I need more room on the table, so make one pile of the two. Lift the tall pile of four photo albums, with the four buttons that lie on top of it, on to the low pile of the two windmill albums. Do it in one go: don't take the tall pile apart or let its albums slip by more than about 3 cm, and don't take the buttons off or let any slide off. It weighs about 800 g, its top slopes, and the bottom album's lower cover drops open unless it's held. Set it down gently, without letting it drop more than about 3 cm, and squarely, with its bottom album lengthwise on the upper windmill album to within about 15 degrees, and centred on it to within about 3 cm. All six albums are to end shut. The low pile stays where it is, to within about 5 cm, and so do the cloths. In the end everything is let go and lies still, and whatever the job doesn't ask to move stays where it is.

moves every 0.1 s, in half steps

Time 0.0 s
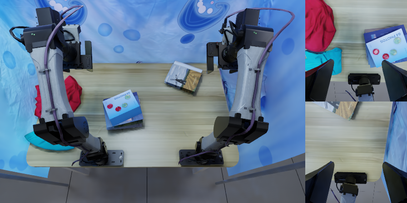C562 R569643362500588547600499502087 L428641362501586550600498500087

R486514519502490502500 L496514504496506500500
R474528538504482504500 L493528505494514499500
R459542554507472509500 L489544509490522499500
R446548565509464511500 L489552513490528497500
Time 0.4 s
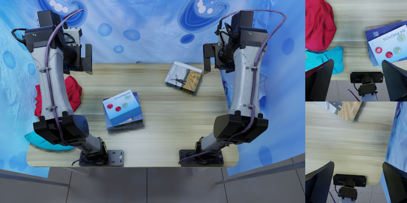C562 R566648366496588546600500508087 L426646362503589546600499496087

R441546569513462513500 L491550515494530495500
R435546568515460513500 L493550515497532494500
R431546566517458514500 L495548514499534492500
R432542562517458514500 L495546514499534492500
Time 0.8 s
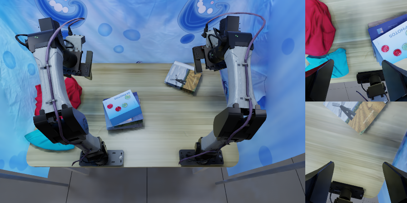C562 R560656373486587547597504523087 L424654363509591541599497485087

R428544557517458516495 L497550514499536490500
R424546555517458516495 L497552512499538490500
R425544547517460516500 L497550510499536488500
R424546543517458516500 L499552508501536486500
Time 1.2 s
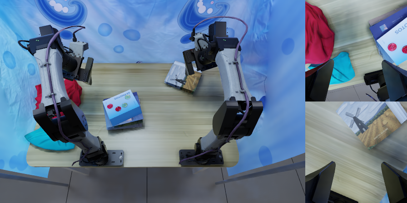C562 R551665380473584547591507540083 L422662364517592535596493471087

R422546539518456518500 L500554504503536486500
R425544533516458518500 L502552502503534486500
R419546528516458518500 L504554502506534484495
R415546524518456518500 L504554502508536483495
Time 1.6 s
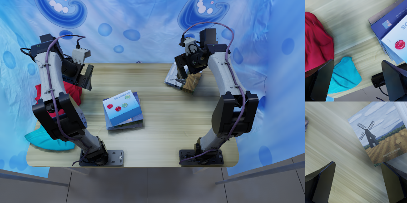C562 R540675384459579545581510558083 L420672363527591531589488457085

R420542518518460518500 L506552499508532481500
R418542512518458518500 L506552499510532481500
R419542508518458520500 L510554497512534479500
R423538505518460520500 L510548497512532479500
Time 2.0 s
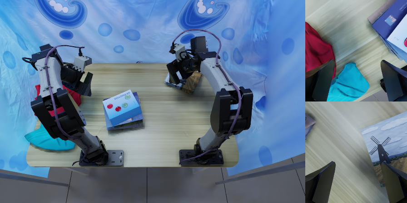C562 R530684385447574541569510572083 L419682362537588529582484445083

R420542496518458520495 L513550495514530477500
R419542490518456520495 L517550494516530477500
R423536489518458520500 L519544492516528477500
R423536481518458522500 L521544490518528476500
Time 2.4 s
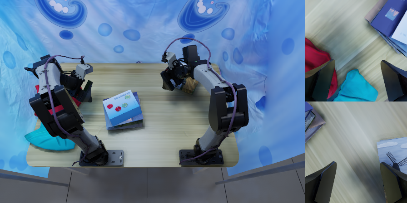C562 R520693383436569534555510583078 L419691361547584528573481434083

R424536475518458522500 L521546490522528476500
R428532473516460522500 L521540488520524476500
R427532467518458522500 L525538488522524476500
R428530459520458524500 L527536491527522474500
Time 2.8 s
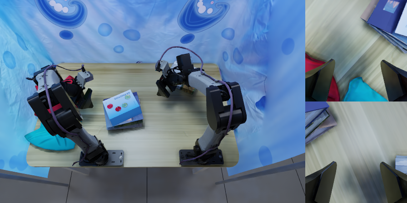C562 R512700378427563527540508591078 L420699358555578528564482425083

R436526460518460524500 L529532489524520476500
R436526452518458524500 L529532487527518474500
R437524448518458526500 L531530489531518475500
R443520446516460524500 L531524489529514475500
